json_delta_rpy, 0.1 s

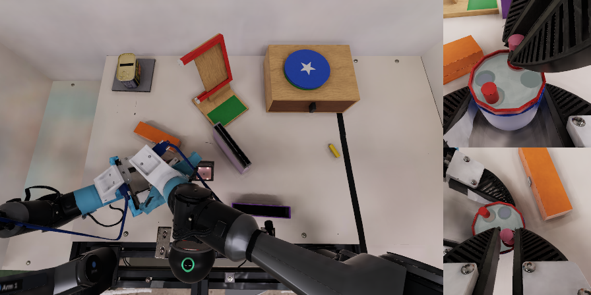R 230 127 68, 39 45 -80, 74 -67 -1, 14. L 230 155 19, 44 -75 -50, -86 -51 0, 64. Camera 142 -26 585, 28 1 -96, 0 -100 -1

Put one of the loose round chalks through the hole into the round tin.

{"right": {"rotation": {"roll": -0.3, "pitch": 0.0, "yaw": 0.0}, "grip": 0.29}, "left": {"grip": 0.55}}
